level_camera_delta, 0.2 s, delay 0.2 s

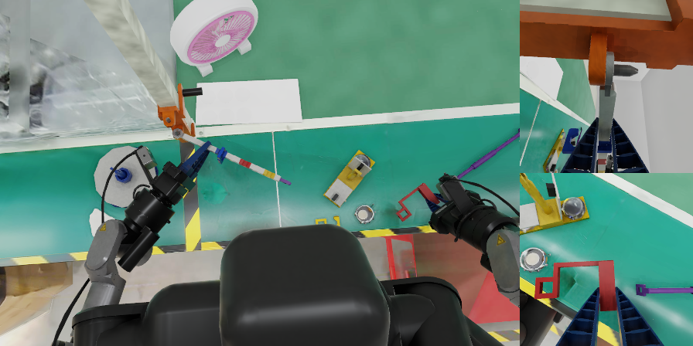R 420 1059 115, -24 87 44, 81 -7 58, 19. L -119 965 222, 62 1 78, -6 -100 6, 14. Camera 1147, 0 99 17, 100 0 0

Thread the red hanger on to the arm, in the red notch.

R500500500500500500481 L501500504500493500486
